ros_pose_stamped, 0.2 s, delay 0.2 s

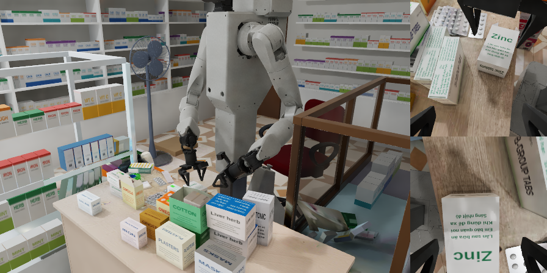R 354 144 74, -2 27 -96, 99 13 2, 84. L 313 290 133, 36 -67 -65, -88 -48 1, 85. Base. Head 0 66. Camera 1055 1335 813, -51 -79 -34, -84 54 0
right_pose: {position: {x: 0.3536, y: 0.1436, z: 0.0743}, orientation: {x: -0.653, y: -0.745, z: -0.097, w: 0.098}}
right_gripper: {position: 0.0841}
left_pose: {position: {x: 0.3127, y: 0.2902, z: 0.1326}, orientation: {x: 0.781, y: -0.462, z: 0.360, w: 0.217}}
left_gripper: {position: 0.0846}
base: {forward: 0.0000, left: 0.0000, turn_left: 0.000}
head: {pan: 0.001, tilt: 1.155}

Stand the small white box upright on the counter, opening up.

right_pose: {position: {x: 0.3485, y: 0.1533, z: 0.0485}, orientation: {x: -0.654, y: -0.744, z: -0.094, w: 0.102}}
right_gripper: {position: 0.0852}
left_gripper: {position: 0.0859}
base: {forward: 0.0000, left: 0.0000, turn_left: -0.001}
